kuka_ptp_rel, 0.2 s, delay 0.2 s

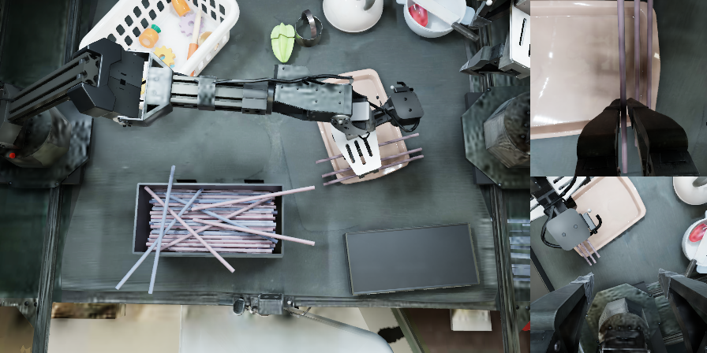R joints -20 -44 29 2 84 -3, 54 -279 278, 10 34 -94, 96 -27 0, 62. L joints -2 51 -45 -2 67 -21, -35 -155 51, -5 -29 -96, -95 -29 13, 4. Camera -250 -8 838, 21 3 -98, 1 -100 -3

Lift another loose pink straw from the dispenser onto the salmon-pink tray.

L: PTP_REL {A1 -0.11, A2 0.16, A3 0.31, A4 0.03, A5 -0.44, A6 -0.10}
L: GRIP(0.0)
